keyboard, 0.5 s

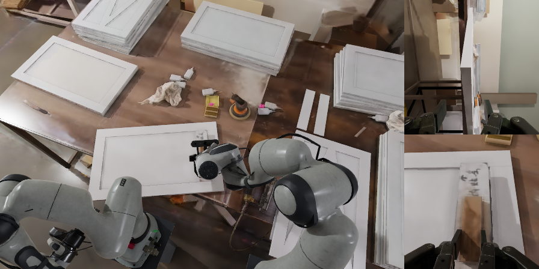R 5 1132 488, -4 84 53, 100 0 7, 29. L -506 1196 236, 45 0 90, 0 -100 0, 56. Camera 1203, 0 88 47, 100 0 0

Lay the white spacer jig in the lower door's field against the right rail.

R> a1 f14 x20 L> x1
